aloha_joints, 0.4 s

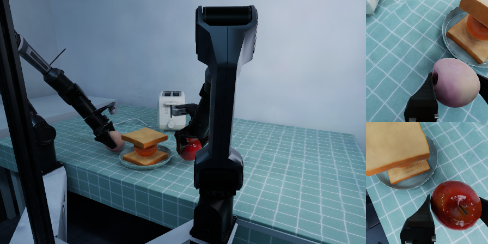R joints 23 79 -32 40 29 -70, 225 -125 69, 24 42 -88, 86 -51 -1, 72. L joints -8 70 -17 -62 30 96, 192 171 46, 33 -47 -82, -81 -58 0, 73. Camera -426 -435 371, 85 44 -29, 46 -89 0
[-0.139, 1.227, -0.292, -1.083, 0.525, 1.681, 0.73, 0.395, 1.380, -0.567, 0.703, 0.514, -1.222, 0.73]

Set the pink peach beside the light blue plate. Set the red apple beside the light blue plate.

[-0.147, 1.236, -0.294, -1.092, 0.510, 1.692, 0.66, 0.464, 1.319, -0.472, 0.753, 0.482, -1.279, 0.65]
